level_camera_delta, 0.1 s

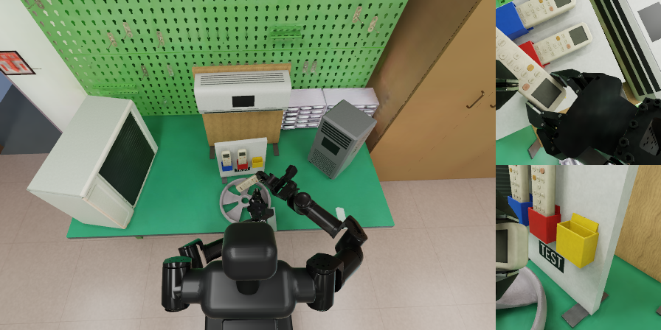R 63 1212 660, -58 52 63, 47 84 -26, 46. L 41 1237 589, -3 -9 100, 90 42 7, 0. Camera 1394, 0 86 52, 100 0 0

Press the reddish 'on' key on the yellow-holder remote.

R503505498498502504458 L502501501500500501500
